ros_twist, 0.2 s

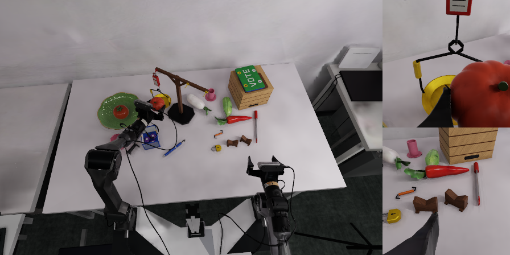R 171 -308 132, 93 -5 -36, -7 -100 -3, 99. L 489 146 154, 86 -44 -26, -46 -89 -1, 72. Camera -148 1 1034, 49 -1 -87, -7 -100 -3

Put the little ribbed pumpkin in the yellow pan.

right_twist: {linear: {x: 0.000, y: 0.000, z: 0.000}, angular: {x: 0.00, y: 0.00, z: 0.00}}
right_gripper: {position: 0.099}
left_twist: {linear: {x: 0.023, y: 0.046, z: -0.061}, angular: {x: 0.09, y: 0.11, z: -0.16}}
left_gripper: {position: 0.065}
